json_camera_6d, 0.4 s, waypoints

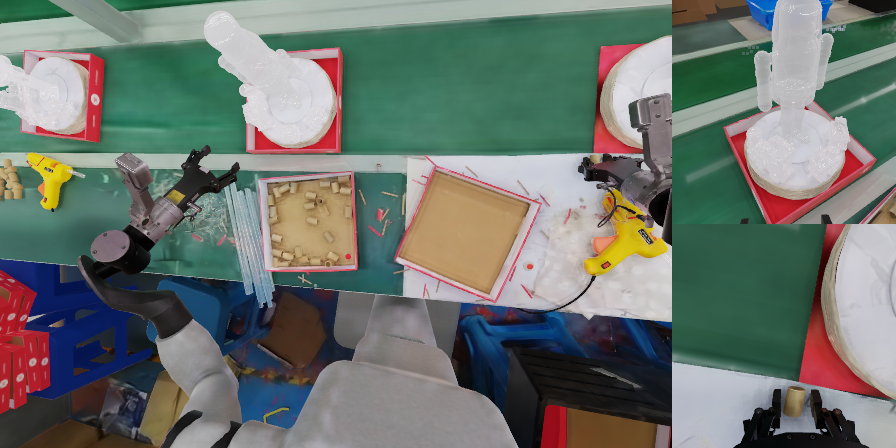R 540 -129 642, 20 -47 86, 94 -15 -30, 28. L -248 -135 664, 51 -74 44, 85 50 -14, 71. Camera 762, -20 6 -98
{"right": {"position": [0.540, -0.129, 0.642], "rotation": [-0.269, -0.868, -0.417, 0.943, -0.148, -0.299], "gripper": 0.028}, "left": {"position": [-0.248, -0.135, 0.664], "rotation": [0.119, -0.447, -0.887, 0.852, 0.504, -0.140], "gripper": 0.071}}

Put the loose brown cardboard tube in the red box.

{"right": {"position": [0.540, -0.129, 0.644], "rotation": [-0.271, -0.867, -0.417, 0.942, -0.149, -0.301], "gripper": 0.005}, "left": {"position": [-0.248, -0.135, 0.664], "rotation": [0.119, -0.447, -0.887, 0.852, 0.504, -0.140], "gripper": 0.071}}
